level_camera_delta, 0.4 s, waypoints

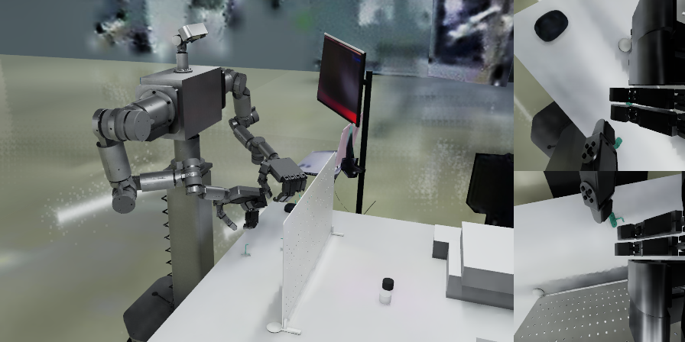R -59 874 1763, 13 89 -43, -99 8 -14, 34, tips -108 -49 144, -115 -84 142, -93 -102 143, -51 -80 43, -35 -101 42. L 76 844 1973, -27 96 10, 91 29 -29, 21, tips -108 63 136, -102 80 134, -81 99 137, -46 83 42, -29 104 40. Camera 1015, 0 34 94, 100 0 0

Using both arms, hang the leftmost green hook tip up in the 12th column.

R519567552500498502498t500500500i500500500r500500499l500500499 L500500500500500500497t500500500m500500500r500500499l500500500
